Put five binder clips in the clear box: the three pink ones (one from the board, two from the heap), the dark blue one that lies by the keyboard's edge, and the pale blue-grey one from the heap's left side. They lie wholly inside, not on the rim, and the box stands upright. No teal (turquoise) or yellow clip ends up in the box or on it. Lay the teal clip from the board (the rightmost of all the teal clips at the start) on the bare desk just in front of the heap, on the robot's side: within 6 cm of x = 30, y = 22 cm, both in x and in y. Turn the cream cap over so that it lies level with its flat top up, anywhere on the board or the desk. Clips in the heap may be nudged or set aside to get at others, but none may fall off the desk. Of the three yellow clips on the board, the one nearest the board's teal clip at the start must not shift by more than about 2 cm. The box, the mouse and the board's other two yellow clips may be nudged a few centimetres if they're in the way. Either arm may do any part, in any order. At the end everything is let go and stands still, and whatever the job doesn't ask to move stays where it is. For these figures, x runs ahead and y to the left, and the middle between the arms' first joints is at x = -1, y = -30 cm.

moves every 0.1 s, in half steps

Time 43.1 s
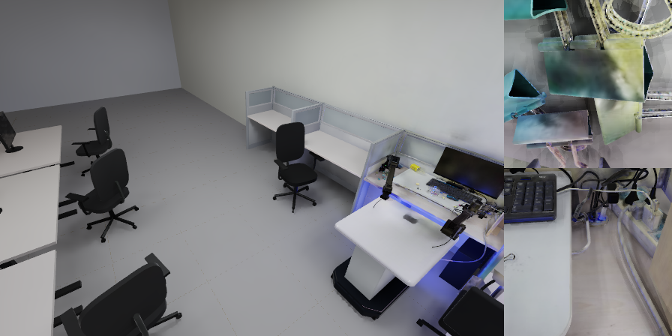C532 R984846625583532545548500412070 L891888845481591536442519421024

L500508500499500497477
L500508500499500497488
L501506498499500497494
L499506497498500499494
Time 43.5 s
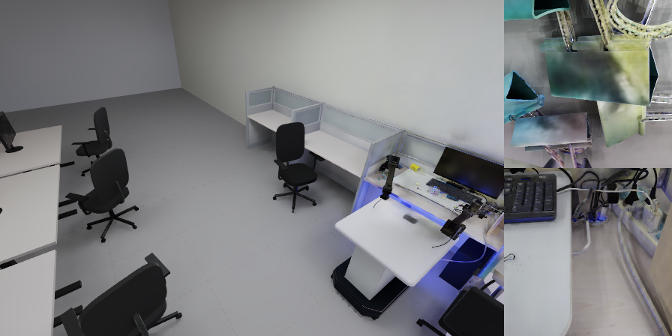C532 R984846625583532545548500412070 L891889846481591537442520421013

L499508497498500499494
L500496496
L501486496
L512462477495496496490
L523440460497494492490
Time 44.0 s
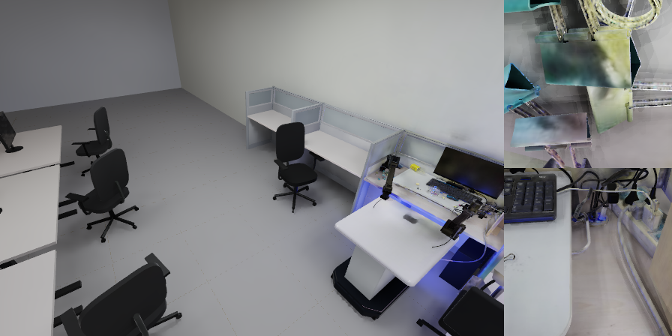C532 R984846625583532545548500412070 L892886844481592535443518420013

L545430425495486485490
L561434402495480481490
L570448379491474479490
L570454373490470477490
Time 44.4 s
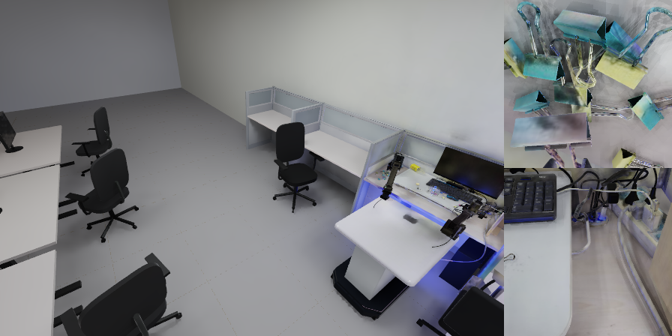C532 R984846625583532545548500412070 L903874826487594531454521414013

L569456372490466477490
L569460372490466477490
L569468372489466478490
L569472371487466480490
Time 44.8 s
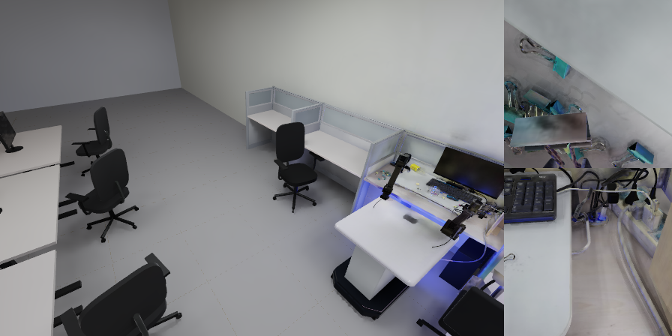C532 R984846625583532545548500412070 L917866803493597525473522406013

L569476371487464480490
L568478368486464481490
L570478369486464481490
L570478369484464481490
